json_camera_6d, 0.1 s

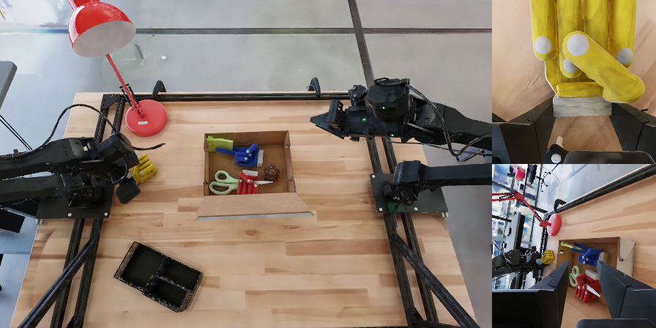R 181 -105 706, -76 -12 64, 61 18 77, 29. L -363 47 870, 17 27 95, 59 74 -32, 48. Camera 834, 1 -40 -92
{"right": {"position": [0.181, -0.105, 0.706], "rotation": [0.209, -0.976, 0.061, 0.613, 0.180, 0.769], "gripper": 0.029}, "left": {"position": [-0.363, 0.047, 0.870], "rotation": [0.788, -0.615, 0.033, 0.591, 0.740, -0.320], "gripper": 0.048}}

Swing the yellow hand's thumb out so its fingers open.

{"right": {"position": [0.181, -0.105, 0.706], "rotation": [0.209, -0.976, 0.061, 0.613, 0.179, 0.769], "gripper": 0.029}, "left": {"position": [-0.363, 0.047, 0.870], "rotation": [0.788, -0.615, 0.033, 0.591, 0.740, -0.320], "gripper": 0.005}}
